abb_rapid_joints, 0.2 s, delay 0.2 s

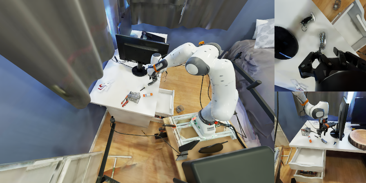R joints 43 36 -13 -113 16 147 -89, 523 305 84, -2 3 -100, -95 -33 1, 58. Camera -216 602 1046, 54 -10 -84, -18 -98 0
MoveAbsJ [42.5,35.6,-12.6,-113.0,16.3,146.7,-89.4], vmax, fine, tool0;
g_MoveTo 57.8;

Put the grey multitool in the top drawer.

MoveAbsJ [43.3,36.9,-13.4,-110.8,13.7,146.3,-90.5], vmax, fine, tool0;
g_MoveTo 57.6;
